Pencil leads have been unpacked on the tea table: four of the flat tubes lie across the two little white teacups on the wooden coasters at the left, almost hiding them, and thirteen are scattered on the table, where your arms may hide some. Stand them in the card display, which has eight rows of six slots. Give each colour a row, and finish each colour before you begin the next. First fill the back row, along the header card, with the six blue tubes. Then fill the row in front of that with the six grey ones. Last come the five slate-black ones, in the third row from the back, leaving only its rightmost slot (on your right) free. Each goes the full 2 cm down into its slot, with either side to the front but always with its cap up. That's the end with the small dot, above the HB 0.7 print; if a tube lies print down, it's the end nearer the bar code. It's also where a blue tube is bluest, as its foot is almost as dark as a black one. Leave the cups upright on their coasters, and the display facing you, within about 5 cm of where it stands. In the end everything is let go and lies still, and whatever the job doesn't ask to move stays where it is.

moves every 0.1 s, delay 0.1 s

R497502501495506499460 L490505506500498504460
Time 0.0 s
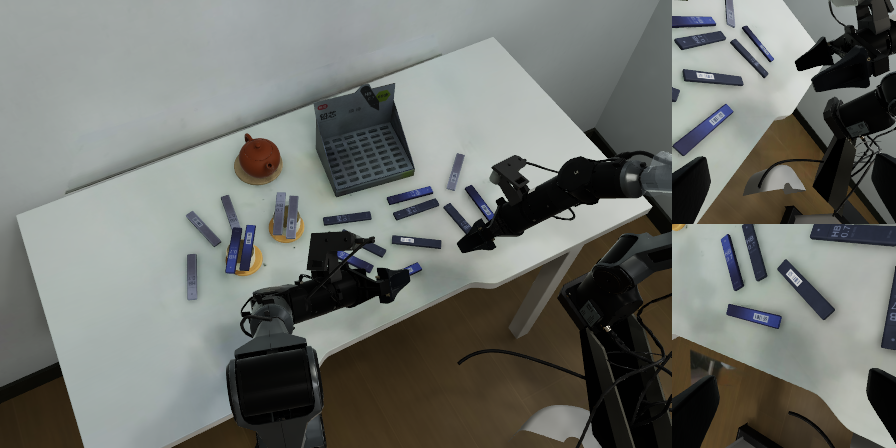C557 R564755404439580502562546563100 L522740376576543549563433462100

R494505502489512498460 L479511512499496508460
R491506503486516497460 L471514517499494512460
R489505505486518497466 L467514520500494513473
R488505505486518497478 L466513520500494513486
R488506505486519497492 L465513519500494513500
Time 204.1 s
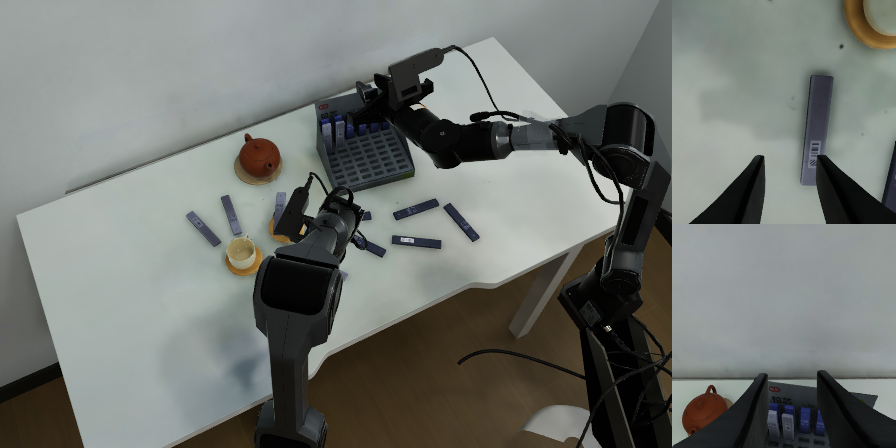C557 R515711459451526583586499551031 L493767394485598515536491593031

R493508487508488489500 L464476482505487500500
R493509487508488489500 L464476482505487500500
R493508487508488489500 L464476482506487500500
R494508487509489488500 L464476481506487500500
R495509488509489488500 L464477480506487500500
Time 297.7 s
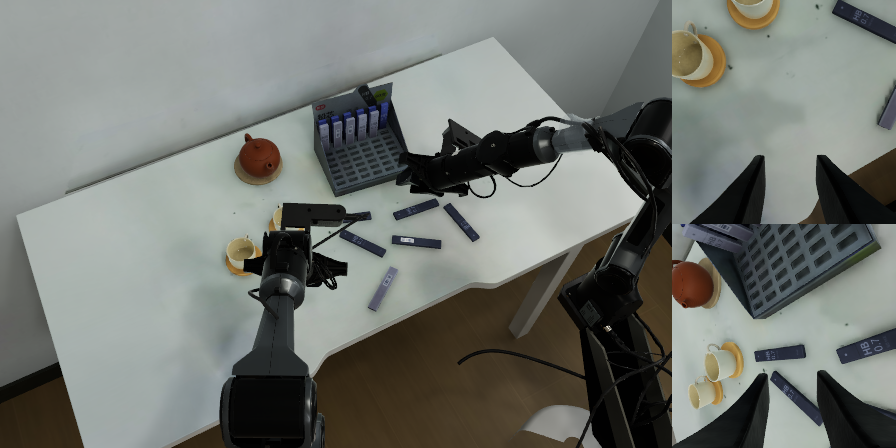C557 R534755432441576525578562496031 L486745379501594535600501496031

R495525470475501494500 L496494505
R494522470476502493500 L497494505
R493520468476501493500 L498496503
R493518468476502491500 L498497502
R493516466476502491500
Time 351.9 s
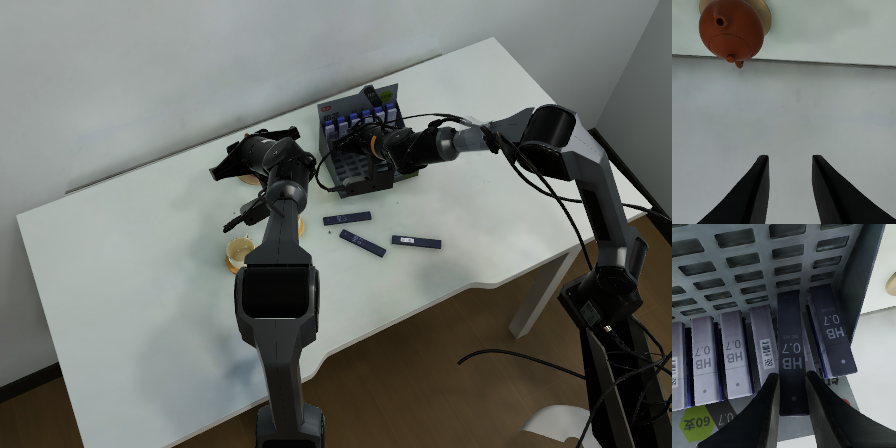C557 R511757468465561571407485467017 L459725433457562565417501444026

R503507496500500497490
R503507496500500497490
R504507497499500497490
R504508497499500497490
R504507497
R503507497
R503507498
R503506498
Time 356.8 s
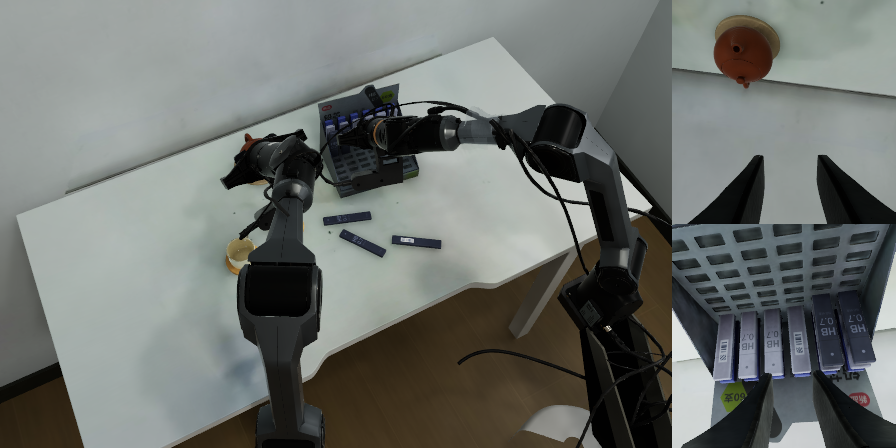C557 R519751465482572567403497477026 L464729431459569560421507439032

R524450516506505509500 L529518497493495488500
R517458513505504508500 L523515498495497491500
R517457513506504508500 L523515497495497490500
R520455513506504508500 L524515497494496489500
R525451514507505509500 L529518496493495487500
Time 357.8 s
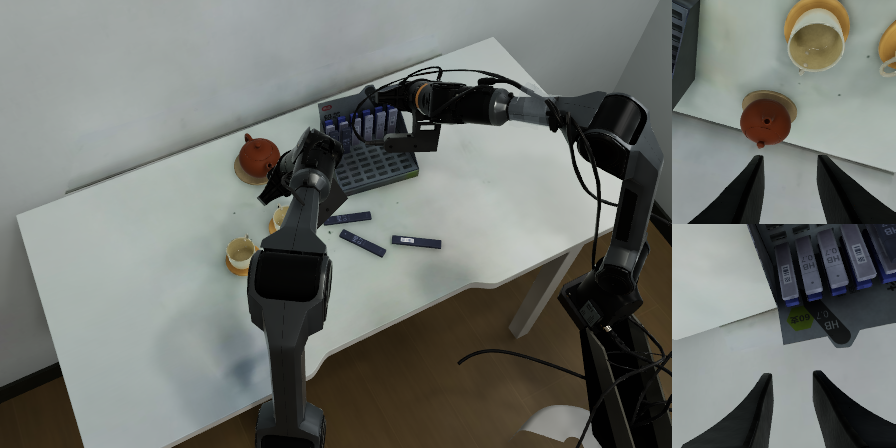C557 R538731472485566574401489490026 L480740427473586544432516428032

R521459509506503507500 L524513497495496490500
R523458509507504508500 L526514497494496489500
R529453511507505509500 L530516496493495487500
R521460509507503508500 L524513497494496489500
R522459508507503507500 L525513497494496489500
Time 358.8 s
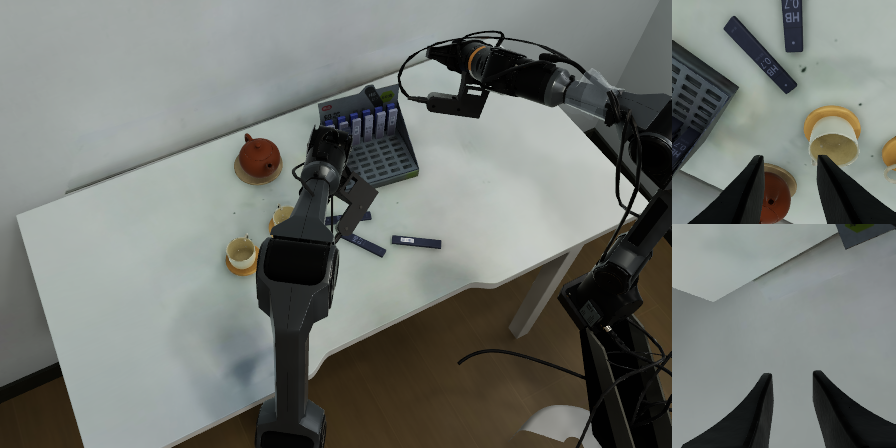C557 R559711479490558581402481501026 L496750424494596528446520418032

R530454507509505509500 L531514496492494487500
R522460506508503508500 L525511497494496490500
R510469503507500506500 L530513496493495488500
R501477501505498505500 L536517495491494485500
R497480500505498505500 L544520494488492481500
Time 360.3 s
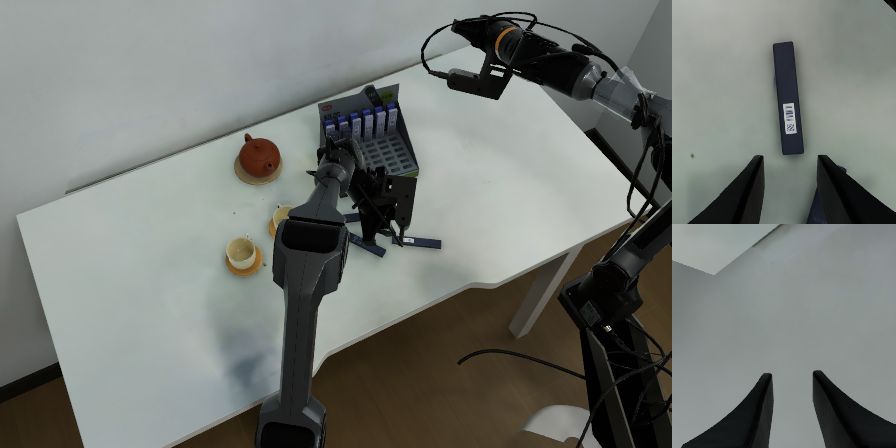C557 R568699481490550586404473504026 L531769418546588497482506402032

L511512500494497492500
L508512501496497493500
L506510501497498494500
L505508501498499496500
L504510501
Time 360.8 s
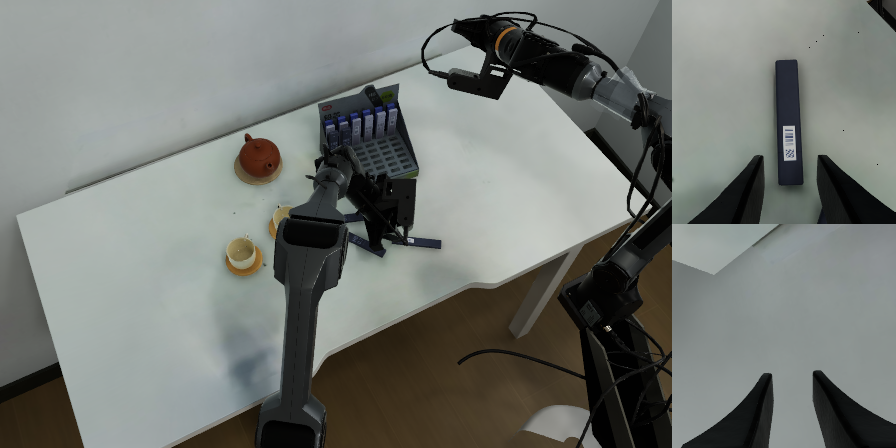C557 R568699481490550586404473504026 L534773418554584494487501401032

L503511501
L504511502
L503508502
L503505503
L503503502
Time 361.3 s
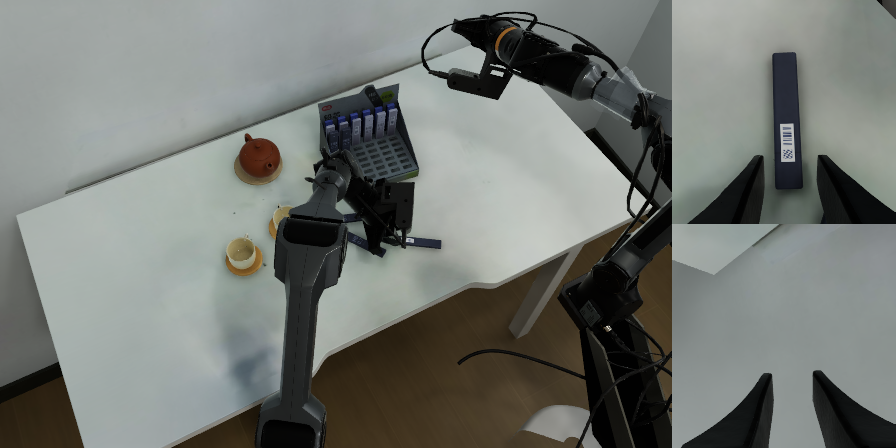C557 R568699481490550586404473504026 L534776418554584492486500401032

L503503502
L503503502
L503503502
L502503501
L502502501
hold
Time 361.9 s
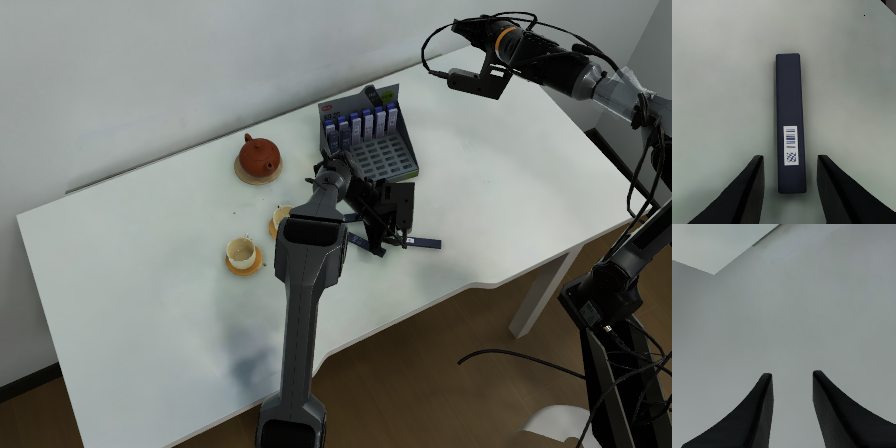C557 R568699481490550586404473504026 L534777418555583493487500401032

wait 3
L500503499
L499506499
L499508499
L499509498
L499509498
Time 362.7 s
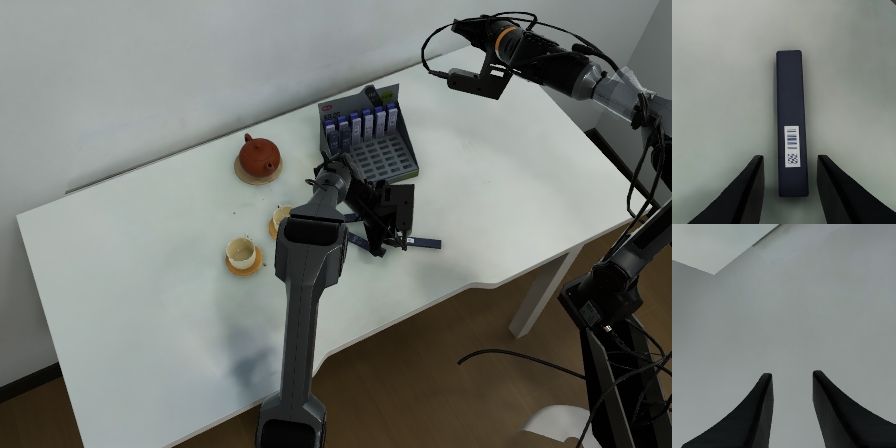C557 R568699481490550586404473504026 L534778418555583493487501401032

L499508499
L499506500
L499503500
hold
hold
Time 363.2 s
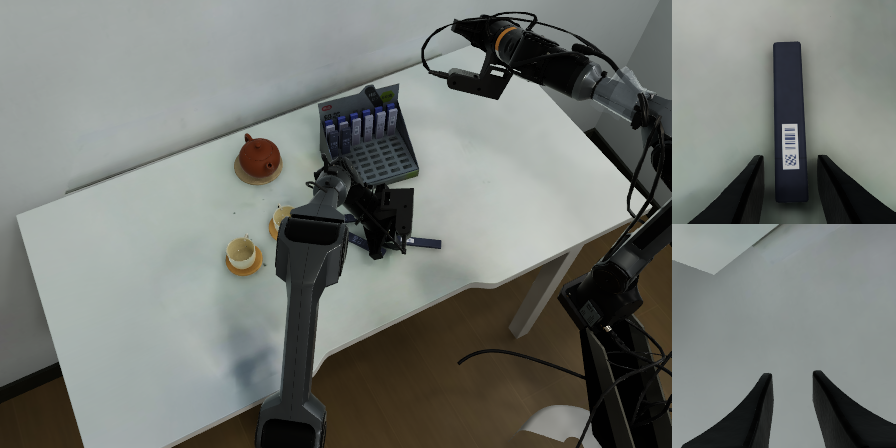C557 R568699481490550586404473504026 L534781418555583493487500401032

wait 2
L500500499500500500478
L500500499500500500478
L500500500500500500488
L500500500500500500493
L500500500500500500493
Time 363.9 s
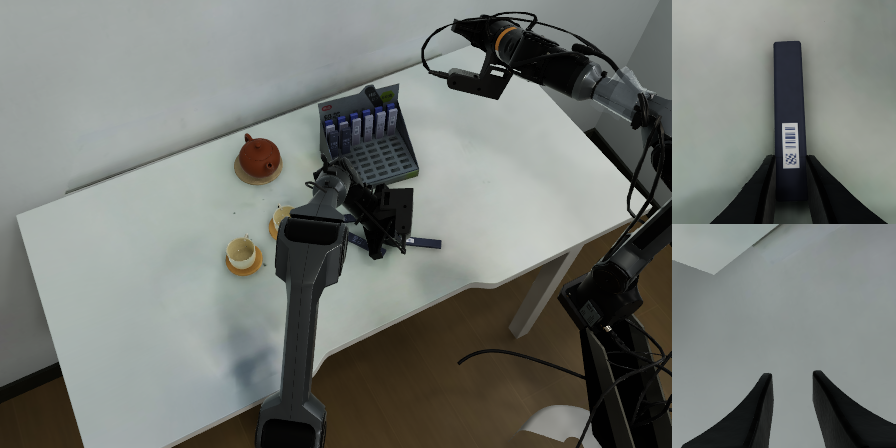C557 R568699481490550586404473504026 L534781418556583493487500401017

L500500500500500500493
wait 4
L500491500
L500482500
L499474501503503504490
L498468501505505508490
L497468504509508513490
L498470506512510515490
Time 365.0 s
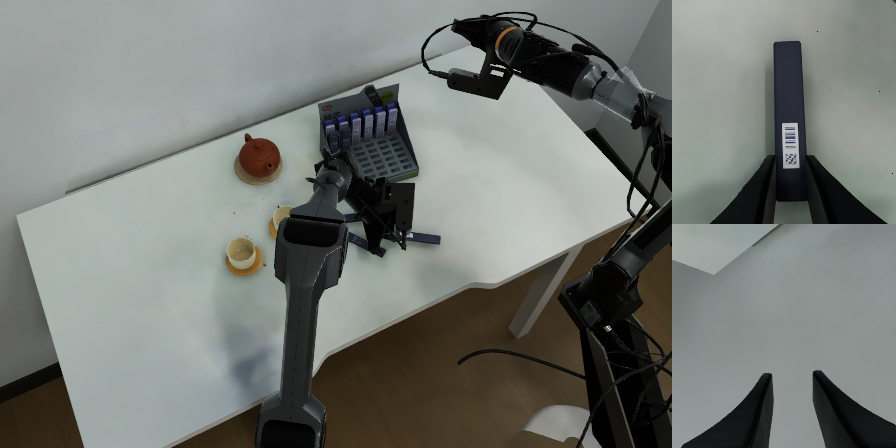C557 R568699481490550586404473504026 L533775419552586495485503401017

L497473509514511517490
L496474511514511518490
L494475513514510518490
L493475514515509518490
L493476514515509518490
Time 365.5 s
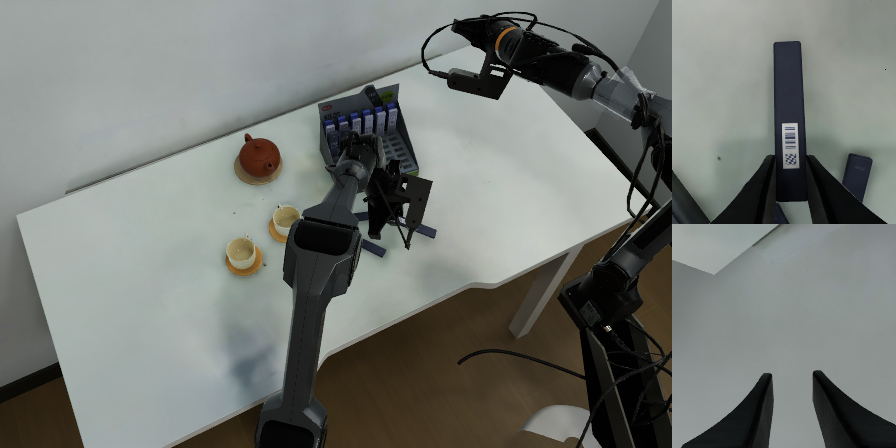C557 R568699481490550586404473504026 L532767423531595505468515406017

L494476516515509518490
L494475518516509518490
L494474519516509518490
L494473519516509519490
L495473519516509518490
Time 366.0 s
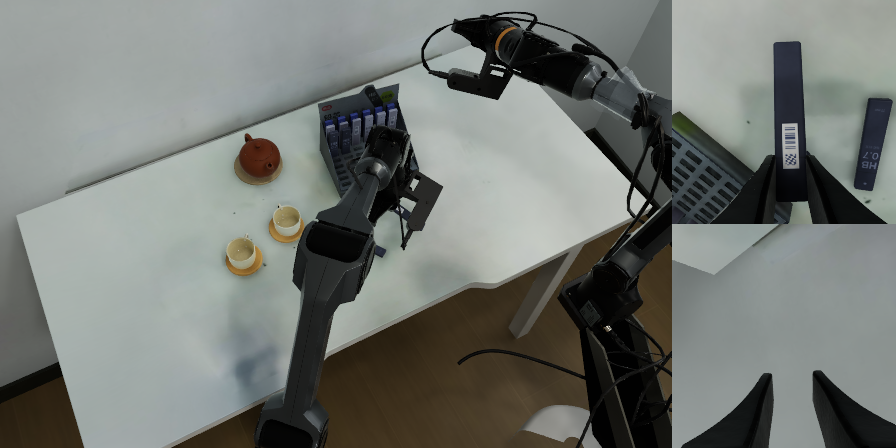C557 R568699481490550586404473504026 L529761428508598519450521416017

L495472520516509518490
L495472520516509518490
L495471521517509519490
L495471521517508519490
L497472522517508518490
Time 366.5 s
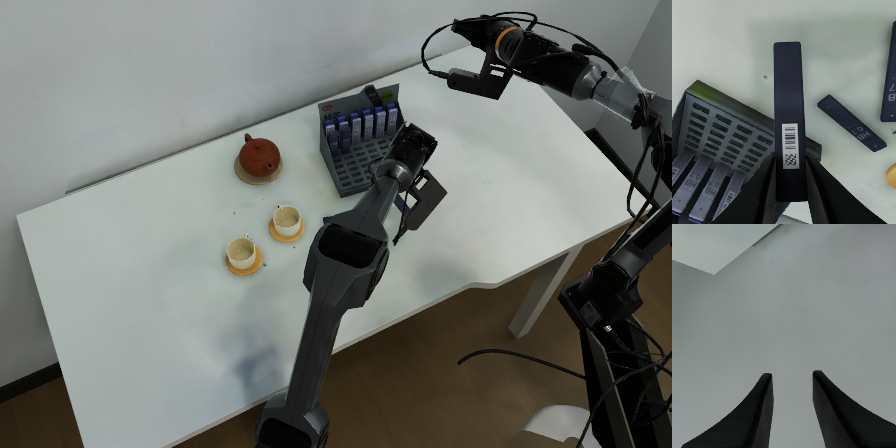C557 R568699481490550586404473504026 L526755434488592536434519428017

L498473524517509518490
L499477525517509518490
L500481526516510518490
L501485527516510518490
L502487527515510519490
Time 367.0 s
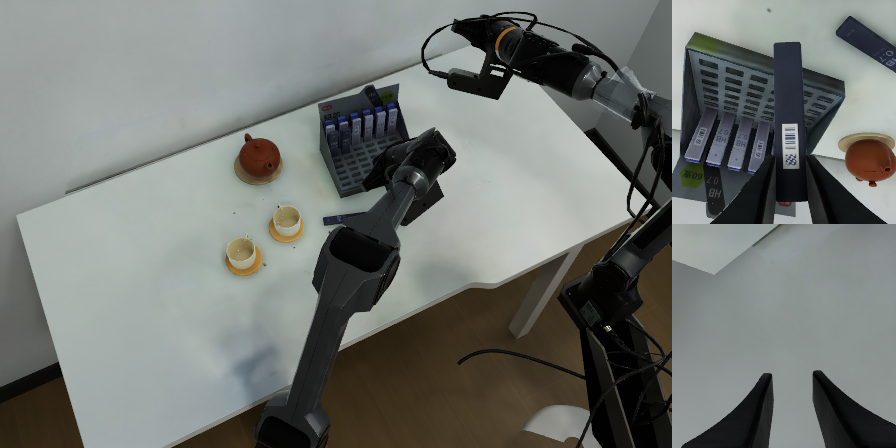C557 R568699481490550586404473504026 L524748442472579555421513441017

L502488527515510519490
L502489526515510519490
L502486526516510519490
L502485525516510519490
L503486523515510520490
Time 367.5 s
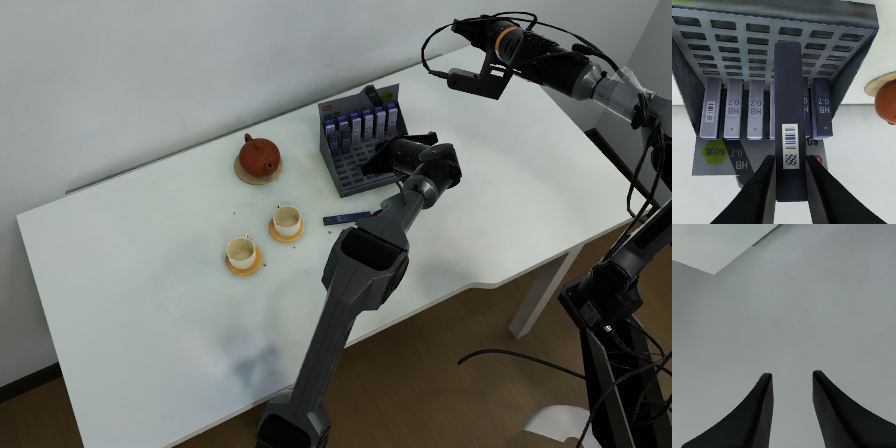C557 R568699481490550586404473504026 L523747452462559571412500453017

L503485522514511520490
L504485520514511520490
L504485519514511520490
L500492519511508515490
L497498519508506511490
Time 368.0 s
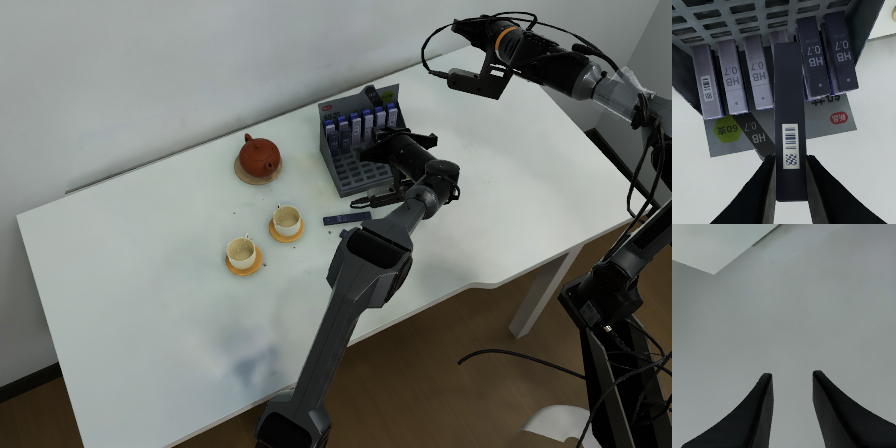C557 R568699481490550586404473504026 L523744460461537584408482465017

L493504519505503506490
L492505518504502503490
L495499514504501501490
L497497512504501500490
L500496510504501500490
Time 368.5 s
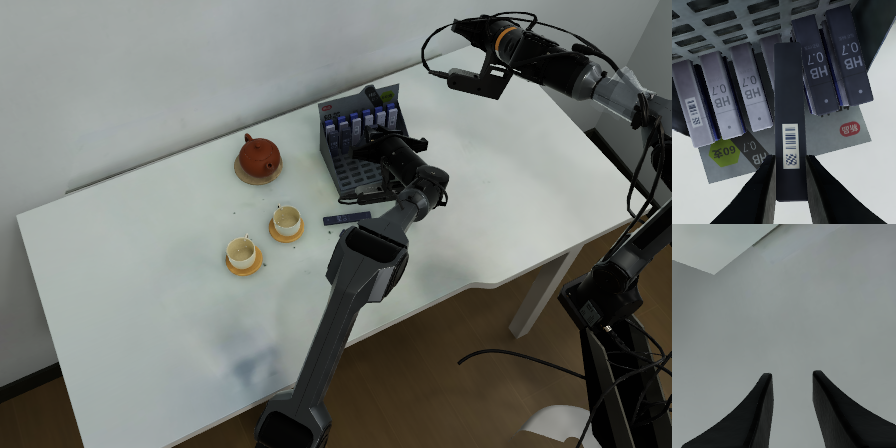C557 R568699481490550586404473504026 L520750465461532586408476468017

L501496510504501500490
L501496509504501500490
L501495508504501500490
L501495507504501500490
L501496507504501500490
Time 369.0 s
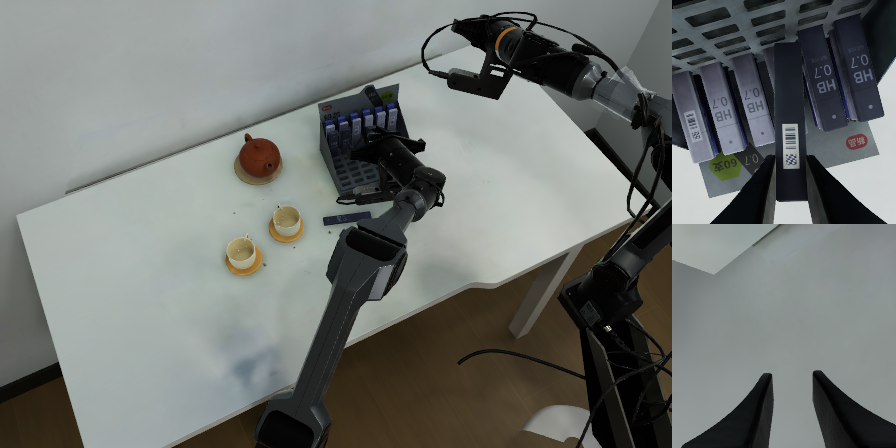C557 R568699481490550586404473504026 L519753467462532587408476468017

L501495507504501500490
L501493506504500500490
L502491505503500500490
L502491505503500500490
L501491504503500500490
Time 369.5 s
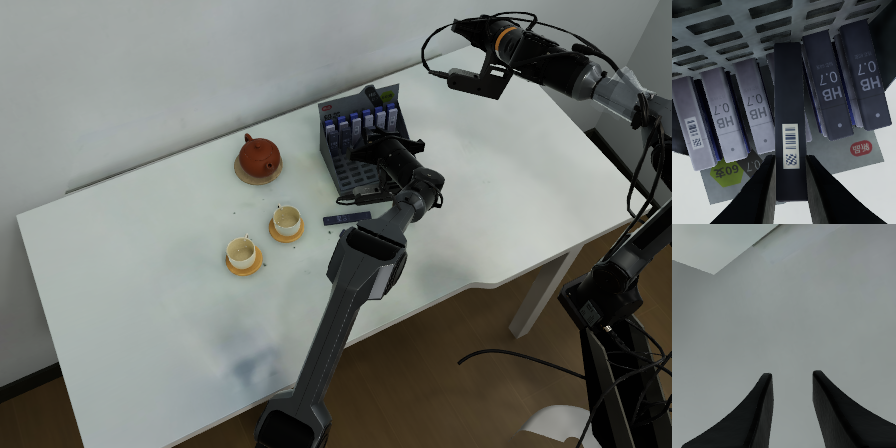C557 R568699481490550586404473504026 L519755468462532587408477468017

L501491503
L501491503
L501492502
L500493502
L500495501
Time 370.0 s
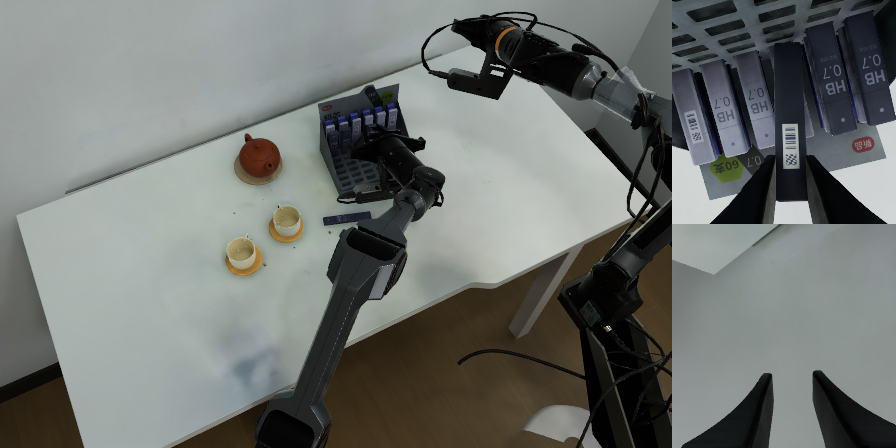C557 R568699481490550586404473504026 L520753469462531587408478468017

L500496501
L499498500
hold
hold
hold
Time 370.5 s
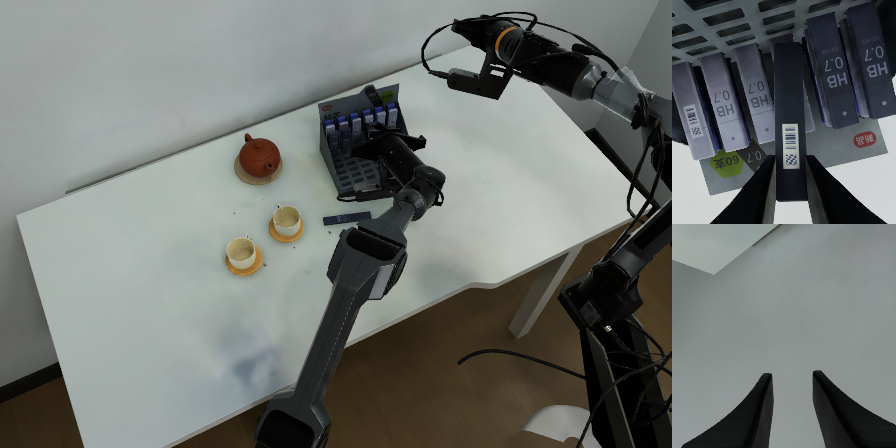C557 R568699481490550586404473504026 L520753469462530588408478468017

hold
L497502501
L495504502
L495507502
L497510502499499501490
L500512501
L502512500
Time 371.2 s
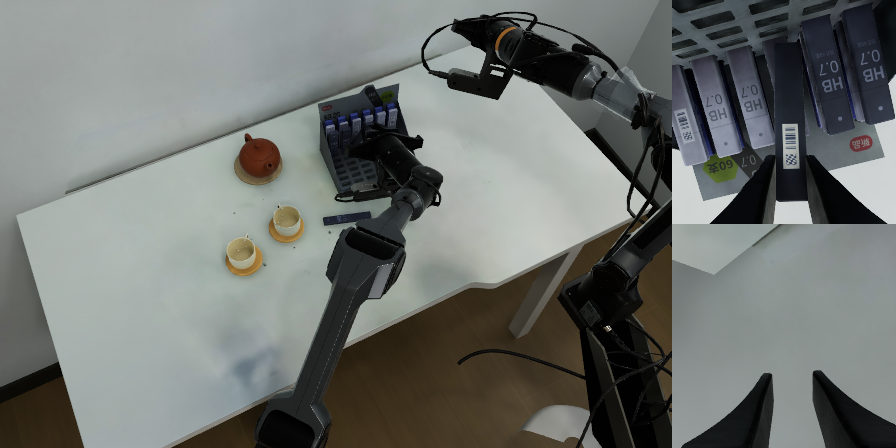C557 R568699481490550586404473504026 L518754470462529588408477467017

L503508499498501501490
L504507498
L505507497
L506506496
L506506495497502501490
L507506494497502501490
L508506493497502501490
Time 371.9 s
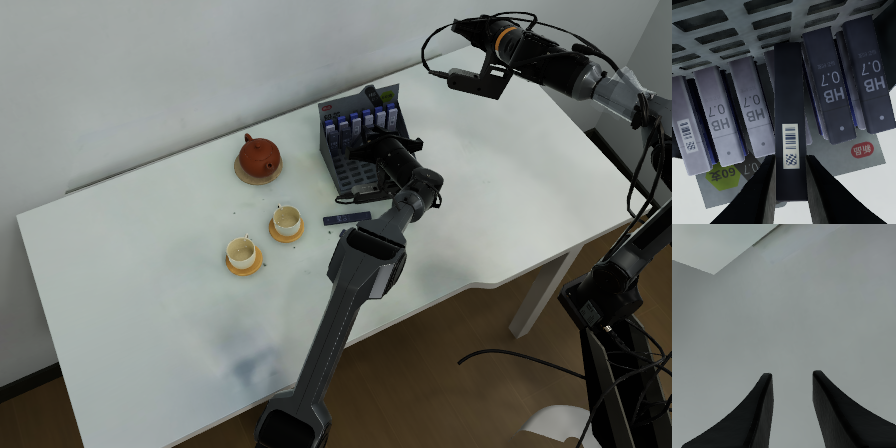C557 R568699481490550586404473504026 L519755469461529587409477467017

L509505493497502501490
L509506494497502501490
L510505496498502500490
L510504498
L512504499499502500490
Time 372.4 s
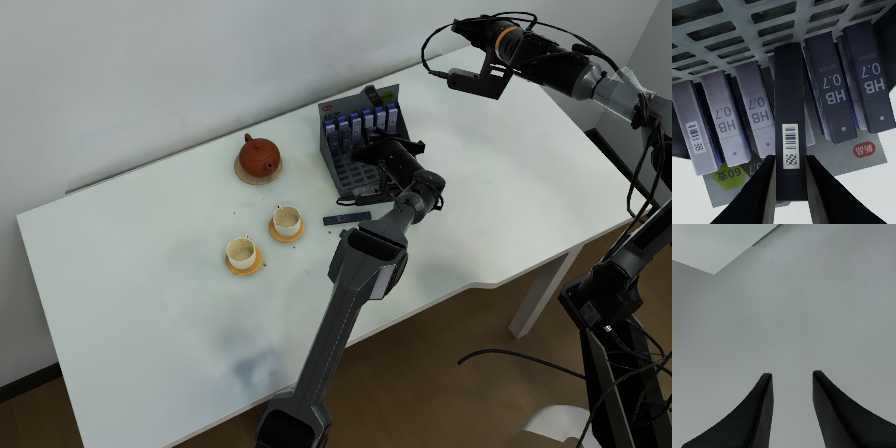C557 R568699481490550586404473504026 L520755468462530587408475468017

L513506499499502499490
L512507499498502498490
L507507499497501497490
L504507499497500496490
L504507499496500495490
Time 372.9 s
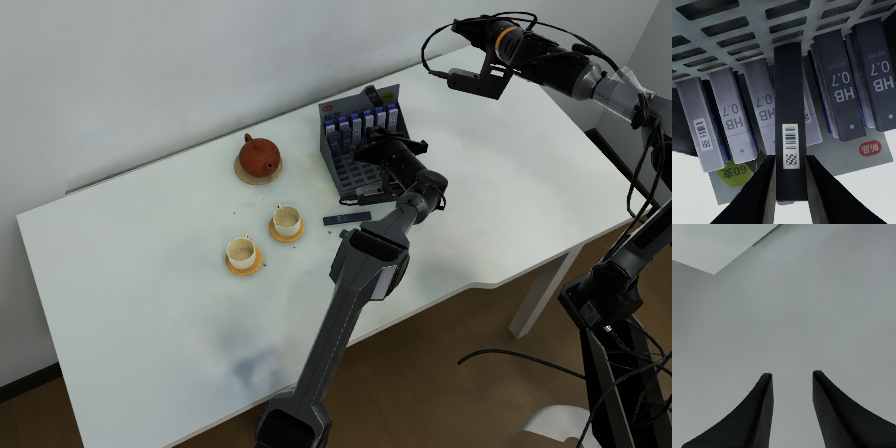C557 R568699481490550586404473504026 L521755469462530588408477468017

L503507499496500494490
L503507499496500494490
L503506500496501493490
L502503501497501494490
L502501502497501495490
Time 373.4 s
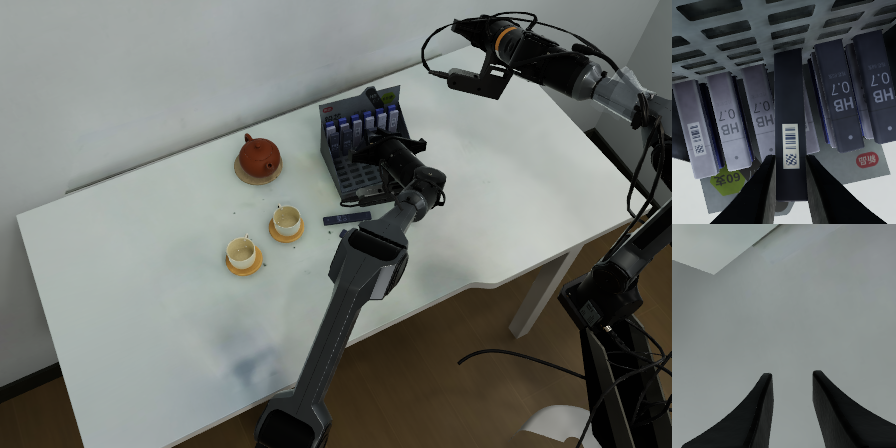C557 R568699481490550586404473504026 L520756469462534586408481466017

L503501501498501496490
L504501501498501497490
L504501501498502498490
L504501500499502498490
L505501500
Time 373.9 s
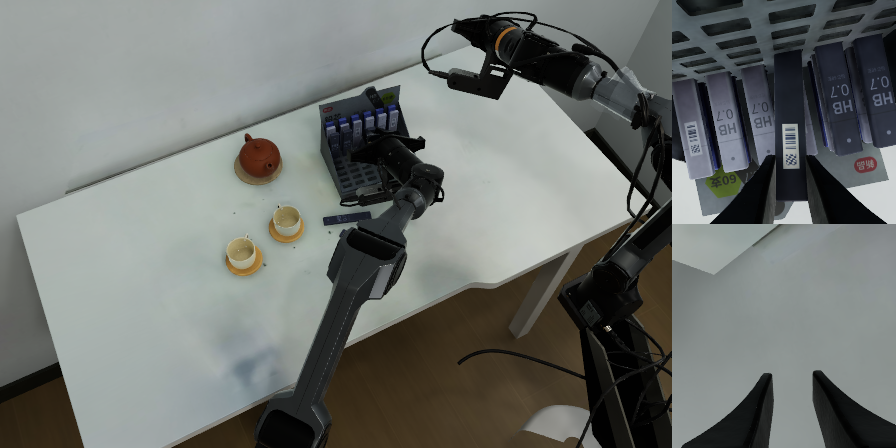C557 R568699481490550586404473504026 L520756469462536585408483466017

L504501500
L504501500
L504501500
L503501500
L503501499
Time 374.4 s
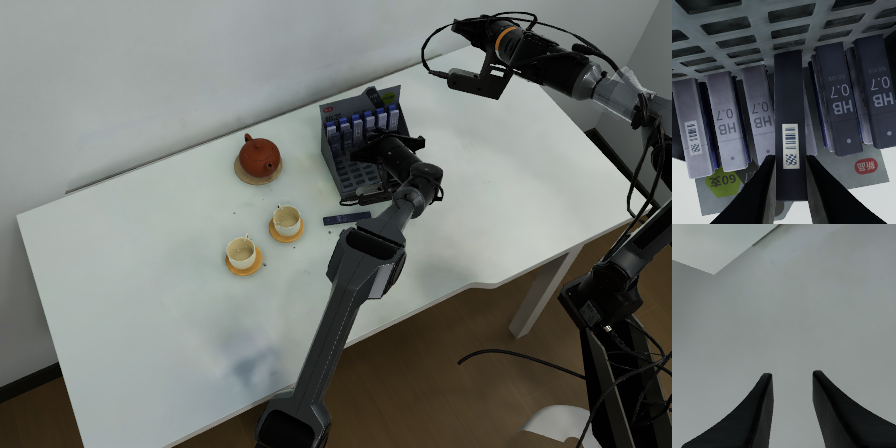C557 R568699481490550586404473504026 L520756469463537585407484466017

L502501499
hold
hold
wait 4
L495503502497500495490
L489505505494500490490
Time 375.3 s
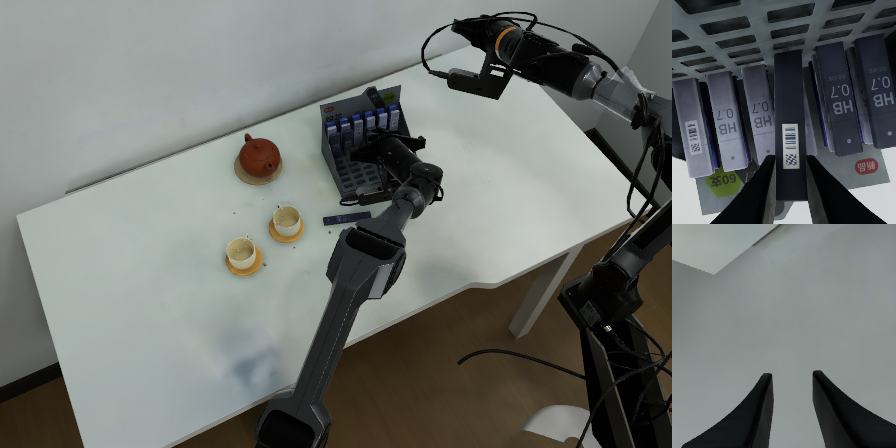C557 R568699481490550586404473504026 L520756469463537585407484467017

L482506508491500488490
L477506510490500487490
L474506510492500490490
L473506509494500493490
L477503507497500497490
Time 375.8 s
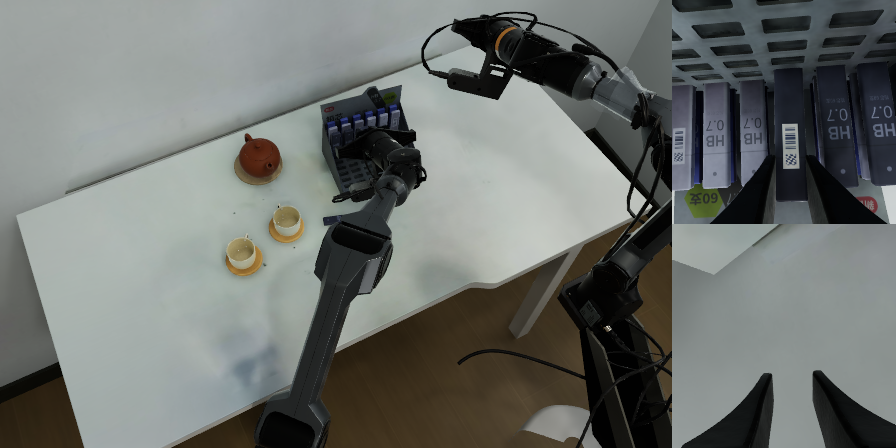C557 R568699481490550586404473504026 L516759471473552581405497470017

L480501505
L483501504
L484501502499497502490
L485501502499497502514
L485501502499497503509
